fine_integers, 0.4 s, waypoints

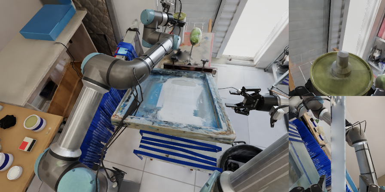R 477 -206 144, -7 100 3, 46 0 89, 62. L 1022 89 160, 70 -50 -51, -58 -82 1, 84. Camera 75 0 752, 48 24 -84, 25 -96 -13
47651,-20573,14399,-3964,-19119,-19452,6150,102159,8865,15958,23777,-7485,13446,8380

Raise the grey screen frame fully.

47659,-20588,14408,-3968,-19117,-19453,6131,102244,9045,16847,23718,-7497,13579,4301
